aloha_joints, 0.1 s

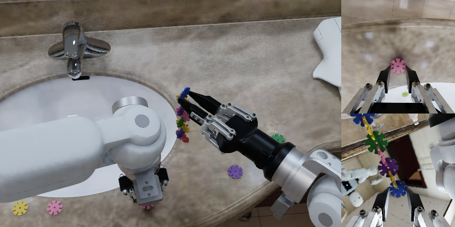R joints -13 20 -49 111 -94 -21 10, 528 -101 277, 70 71 0, -66 65 39, 31. L joints -18 -72 73 -84 18 -13 71, 458 -14 17, 2 -1 -100, -16 99 -1, 31. Camera 82 -33 963, 52 -4 -85, -8 -100 0
[-0.308, -1.253, 1.280, -1.466, 0.310, -0.229, 1.237, 0.30, -0.223, 0.354, -0.860, 1.934, -1.640, -0.370, 0.169, 0.30]

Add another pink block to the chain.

[-0.364, -1.164, 1.293, -1.644, 0.380, -0.155, 1.173, 0.17, -0.223, 0.354, -0.860, 1.934, -1.640, -0.370, 0.169, 0.17]
